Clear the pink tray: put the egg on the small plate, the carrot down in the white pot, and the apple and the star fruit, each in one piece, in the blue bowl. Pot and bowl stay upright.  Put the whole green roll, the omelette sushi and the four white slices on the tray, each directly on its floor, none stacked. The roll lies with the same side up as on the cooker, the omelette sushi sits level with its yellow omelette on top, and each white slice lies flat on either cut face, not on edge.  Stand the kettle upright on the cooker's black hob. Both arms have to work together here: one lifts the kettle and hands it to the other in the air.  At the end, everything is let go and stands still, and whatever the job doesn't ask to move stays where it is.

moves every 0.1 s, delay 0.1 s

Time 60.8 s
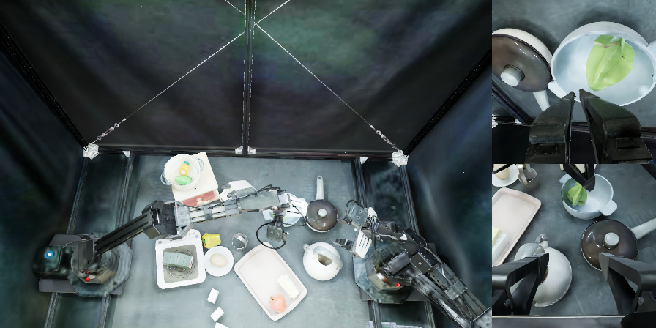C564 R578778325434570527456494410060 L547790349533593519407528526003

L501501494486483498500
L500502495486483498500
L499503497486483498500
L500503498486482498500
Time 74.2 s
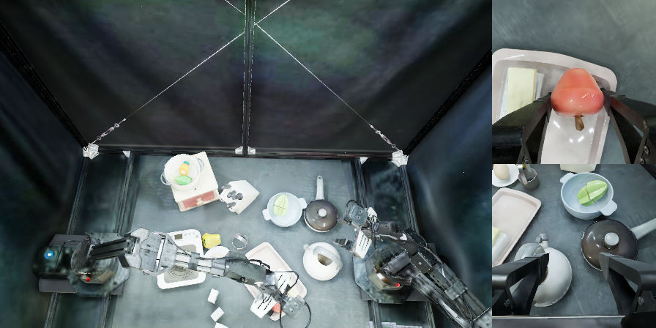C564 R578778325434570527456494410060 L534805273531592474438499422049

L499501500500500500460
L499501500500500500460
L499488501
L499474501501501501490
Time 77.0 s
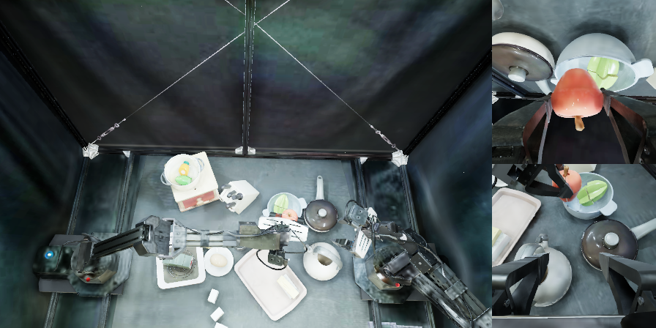C564 R578778325434570527456494410060 L544786340529580552405516528048

L498489511
L498487508
L498486508
L497486508
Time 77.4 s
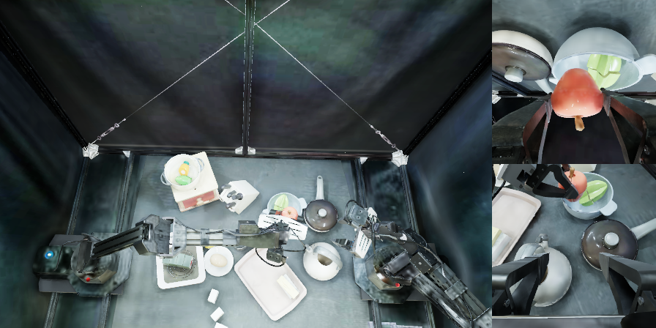C564 R578778325434570527456494410060 L545786342530579553406516531048

L498489507
L498505506
L499516504
L501520501
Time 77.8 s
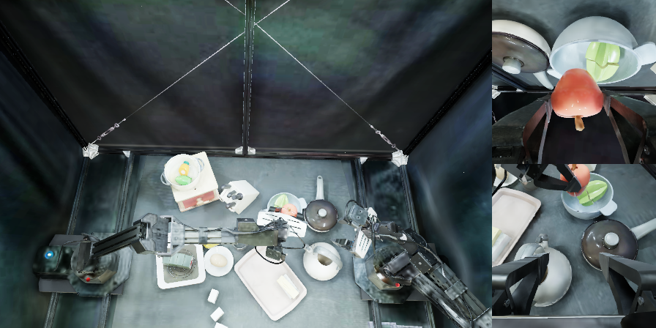C564 R578778325434570527456494410060 L544785343531578554406516531048

L501517500
L500519500
L500522500
L500524500
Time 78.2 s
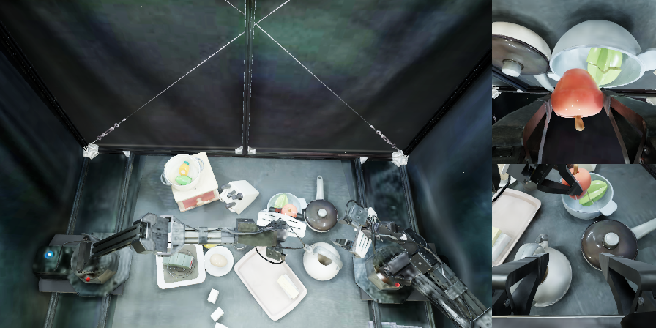C564 R578778325434570527456494410060 L545787344533577554407518531048

L499524500
L499523500
L499523500
L499523500
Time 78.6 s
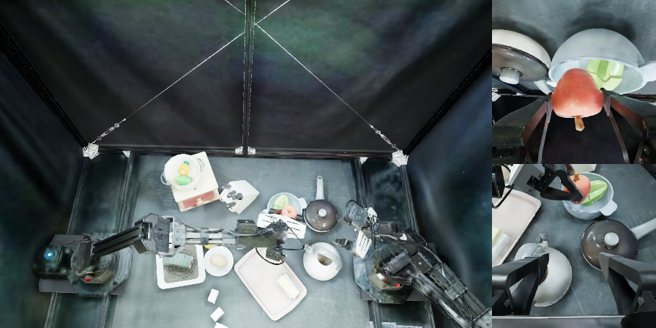C564 R578778325434570527456494410060 L545790344533577554407518531048

L499520500
L499517500
L498514500
L499514500
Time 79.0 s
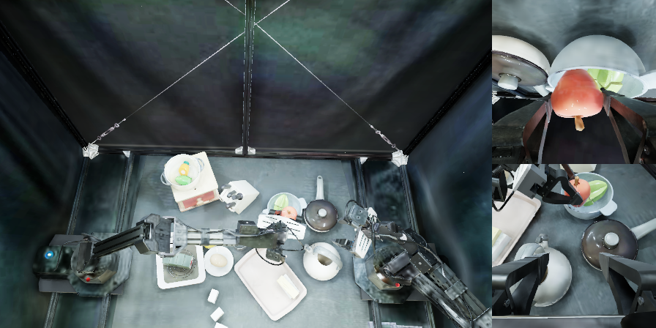C564 R578778325434570527456494410060 L545792344533577554407518531048

L499513500
L499513500
L499509500
L500504500
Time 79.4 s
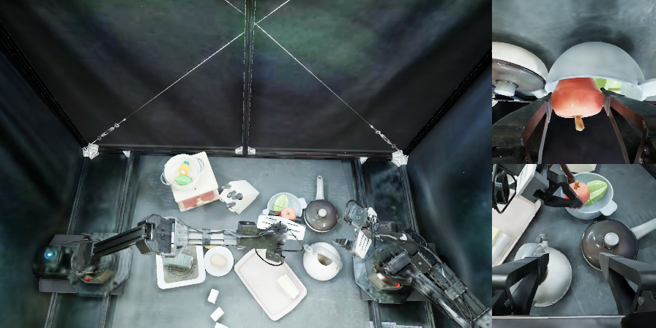C564 R578778325434570527456494410060 L545795344531578554406516531048

L500502500
hold
hold
hold
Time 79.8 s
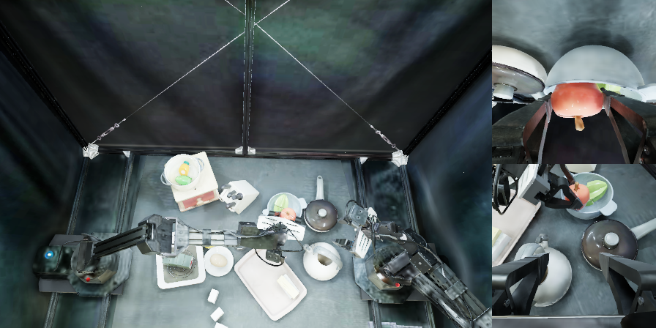C564 R578778325434570527456494410060 L545795344531578554406516530048

L500500500500500500514
L500501500500500500510
L500500500500500500509
L500500499
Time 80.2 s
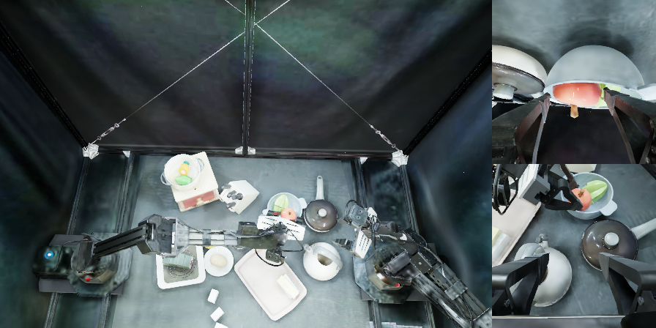C564 R578778325434570527456494410060 L545795344531578554406516530057

hold
hold
L497483501
L495467502
L490457493499498500500
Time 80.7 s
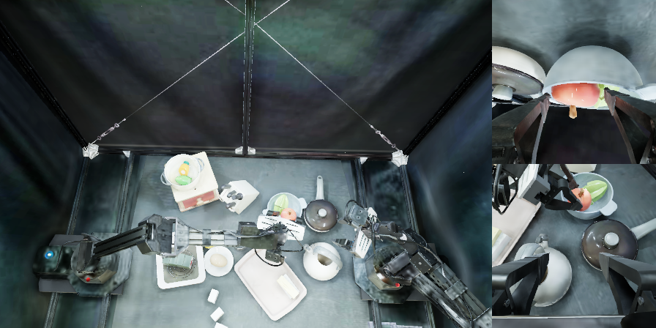C564 R578778325434570527456494410060 L544795344530579554406515530058

L488449484499497498500
L486460471499497498500
L484476459498497499500
L483489452498497501500
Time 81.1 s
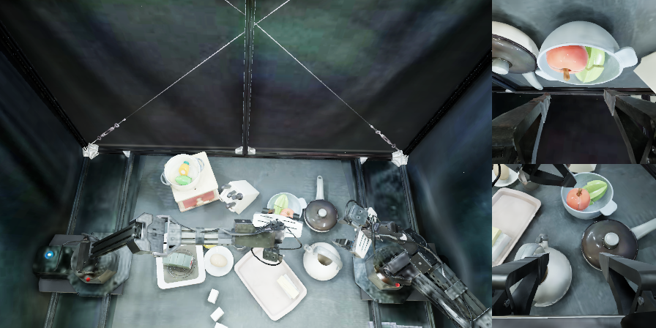C564 R578778325434570527456494410060 L539784341526579555404515524058

L483491452498498501500
L482492455499497501500
L481493456499497501500
L481494456499497501500
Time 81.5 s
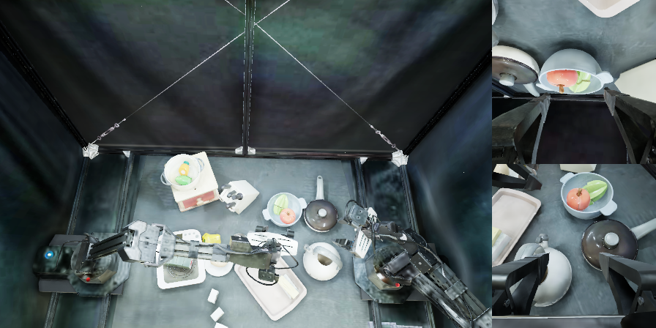C564 R578778325434570527456494410060 L533783326522581555403513519058

L481495456498496501500
L481496456498496502500
L481497456498497502500
L481497456498497501500
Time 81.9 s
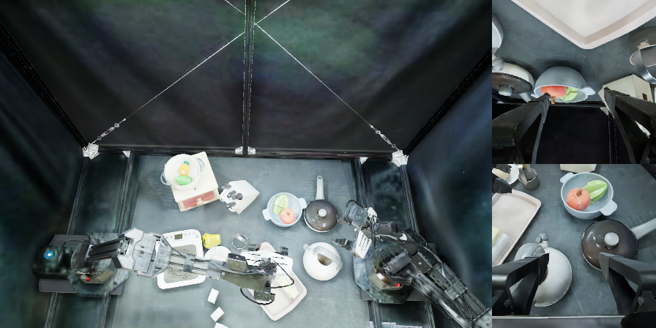C564 R578778325434570527456494410060 L526784313516582555401511513058

L481498456498497501500
L480498456498496501500
L480499456498496502500
L480499457498497502500
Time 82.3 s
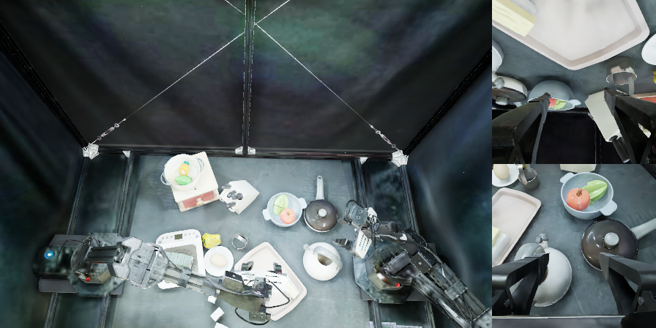C564 R578778325434570527456494410060 L520785300512583554401510507058

L482501456498497502500
L483503456498497501500
L482505456498496502500
L481507456498497502500
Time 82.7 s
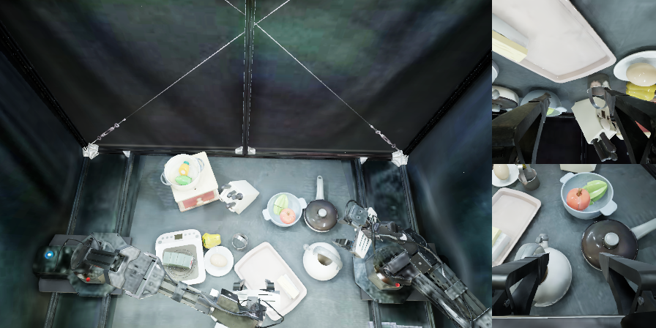C564 R578778325434570527456494410060 L514786287507585553400508500058

L481508456498497503500
L482507456498497503500
L481507456498496503500
L481508456498496502500
